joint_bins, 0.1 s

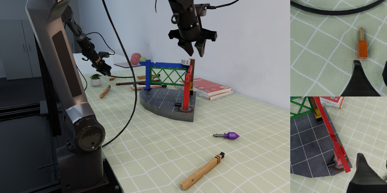R joints 8 80 -74 19 47 -28, 386 -187 260, 60 28 -75, 42 -91 0, 29. L joints 40 91 -34 82 -6 -77, 282 507 53, 55 35 -76, 52 -86 -1, 29. Camera -46 -676 337, 42 84 -34, 89 -45 0

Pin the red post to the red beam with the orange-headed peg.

128 128 128 128 128 128 77 128 134 127 90 125 166 77
